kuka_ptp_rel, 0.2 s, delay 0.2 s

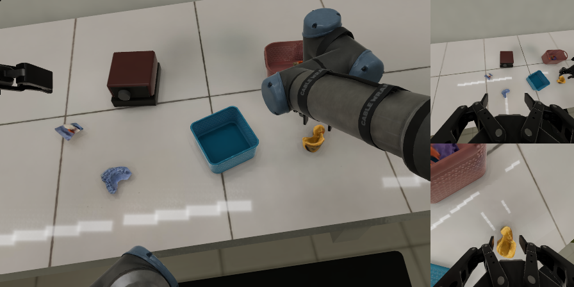R joints -65 -112 -106 -64 87 54, 529 -217 53, -15 -13 -98, -47 -86 19, 64. L joints -46 -53 -111 -85 70 41, 377 351 421, 47 -2 -88, -1 -100 2, 88. Camera -1 3 866, 51 6 -86, 1 -100 -6

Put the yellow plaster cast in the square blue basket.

R: PTP_REL {A1 -0.04, A2 -0.11, A3 -0.06, A4 0.17, A5 -0.01, A6 -0.03}
R: GRIP(64.3)
